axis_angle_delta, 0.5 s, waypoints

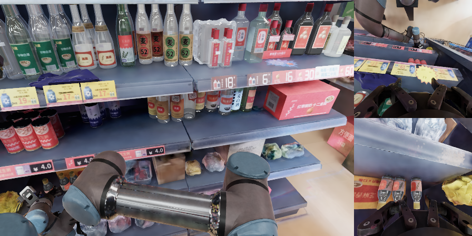R 502 416 92, 89 14 -44, -16 99 0, 58. L 367 361 724, 50 0 -87, 0 100 0, 88. Camera -311 30 929, 79 -29 -54, -34 -94 0

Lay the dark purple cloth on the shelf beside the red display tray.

right position: -11.1 -7.3 8.9; rotation: 0.15 -0.36 0.92 26.5; gripper: 7.6
